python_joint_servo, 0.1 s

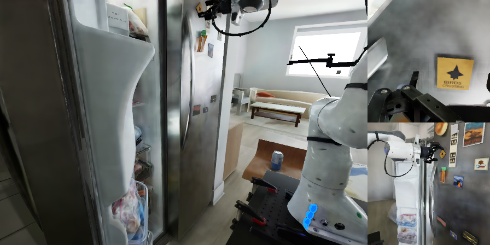R joints 18 -23 -26 -111 77 175 45, 602 -210 1517, 100 -1 0, -1 -70 72, 88. Camera 79 651 1241, 55 -78 -30, -81 -59 3
arm.servo_j([0.307, -0.408, -0.451, -1.943, 1.341, 3.049, 0.785])
arm.gripper.move(0.088)

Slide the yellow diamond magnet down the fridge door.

arm.servo_j([0.314, -0.375, -0.463, -1.910, 1.352, 3.046, 0.783])
